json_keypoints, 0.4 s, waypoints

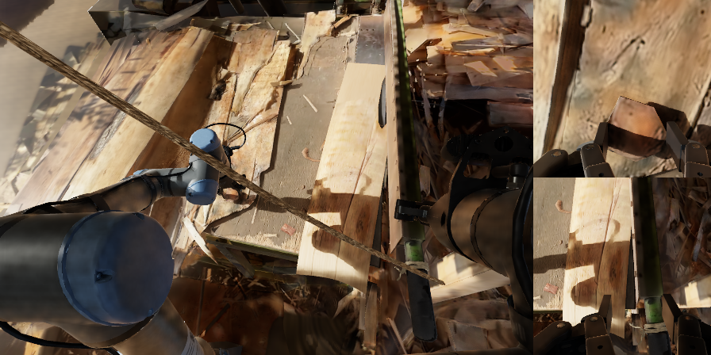R 376 -288 443, 49 -2 -87, -2 -100 1, 45. L 539 201 36, 1 0 -100, 38 -93 0, 52. Camera 161 -121 861, 48 22 -85, 23 -97 -12
{"right": {"points": [317.8, -285.2, 547.3, 377.1, -255.4, 442.2, 375.7, -320.3, 443.1]}, "left": {"points": [538.1, 201.5, 156.3, 552.4, 168.0, 36.4, 525.3, 234.8, 36.2]}}

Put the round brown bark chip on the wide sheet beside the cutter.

{"right": {"points": [317.8, -285.2, 547.3, 377.1, -255.6, 442.2, 375.7, -320.2, 443.1]}, "left": {"points": [537.6, 201.4, 144.2, 543.8, 186.5, 24.2, 531.9, 215.9, 24.2]}}
